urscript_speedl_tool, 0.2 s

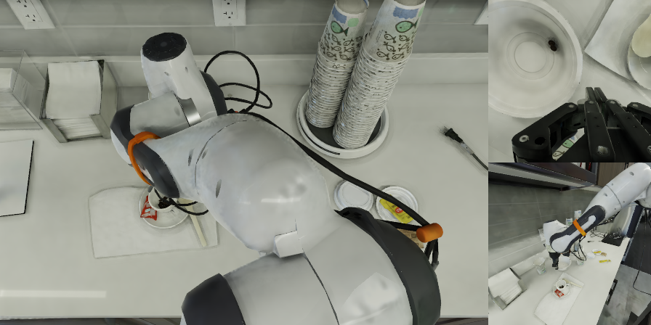R -130 814 442, 0 100 1, -76 1 -65, 7. Camera 893, -1 89 45, 100 1 0

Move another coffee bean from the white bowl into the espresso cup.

speedl(in_tool([0.036, 0.129, -0.007, 0.01, 0.01, 0.48]), a=5)
rq_move(254)
